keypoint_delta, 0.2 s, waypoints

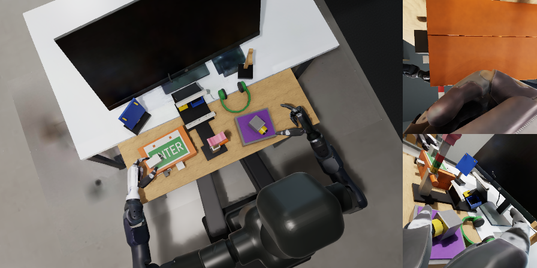R 306 1280 313, -99 8 10, 4 -55 84, 98, tips 19 63 174, 20 177 182, 0 92 117, -19 97 120, -36 104 117. L -203 1350 146, 73 29 62, -64 -3 77, 41, tips -4 89 165, -3 148 176, 10 97 113, 24 100 112, 41 104 109. Camera 1456, 0 98 20, 100 0 0

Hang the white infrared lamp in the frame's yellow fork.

L501488500488518503498520492t500500500i500499500
